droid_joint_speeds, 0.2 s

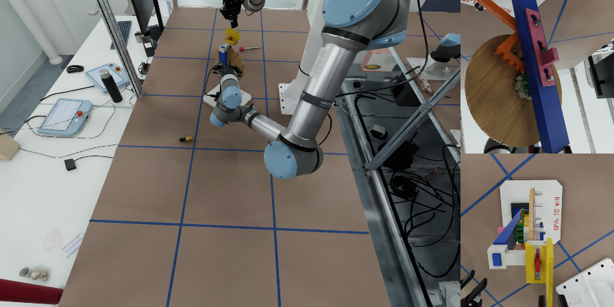R joints 47 -23 108 -140 136 90, 407 -23 442, -21 17 -96, -60 -80 -1, 17. L joints -42 -113 -88 -199 -115 -193, 441 121 322, 14 -97 -18, 97 10 20, 26. Camera 383 1114 1006, 2 -57 -82, -100 -4 0

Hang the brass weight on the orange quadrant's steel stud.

[0.00, 0.00, 0.00, 0.00, 0.00, 0.00, 0.81, 0.00, 0.00, 0.00, 0.00, 0.00, 0.00, 0.68]
